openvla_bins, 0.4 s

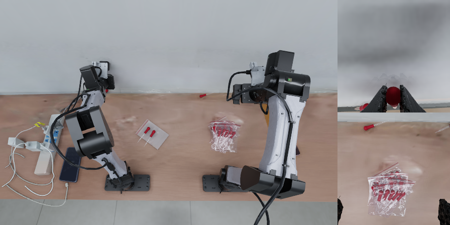R 293 -60 668, -1 3 100, 100 1 1, 94. L -307 -184 903, 4 -50 87, 100 6 -1, 15. Camera 859, -1 -48 -88

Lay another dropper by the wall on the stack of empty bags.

128 128 128 128 128 128 255 158 157 124 75 125 153 0
